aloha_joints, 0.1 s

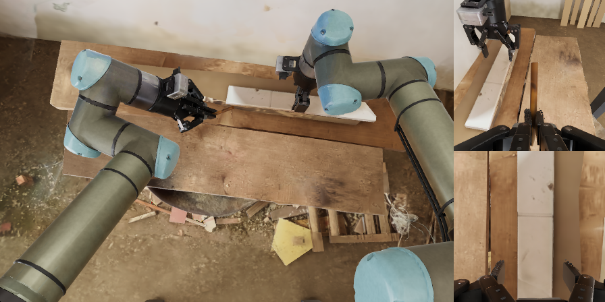R joints 96 -47 66 -109 -88 104, 737 -169 91, -1 4 -100, 99 -11 -1, 72. L joints 66 -60 90 -143 -130 -122, 640 71 197, 0 -71 -71, -100 0 1, 7. Camera 336 25 973, 26 0 -97, 0 -100 0
[1.150, -1.050, 1.579, -2.500, -2.271, -2.132, 0.08, 1.682, -0.814, 1.149, -1.905, -1.533, 1.814, 0.83]

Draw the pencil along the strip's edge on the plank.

[1.150, -1.050, 1.579, -2.500, -2.271, -2.132, 0.01, 1.687, -0.823, 1.135, -1.881, -1.533, 1.819, 0.83]
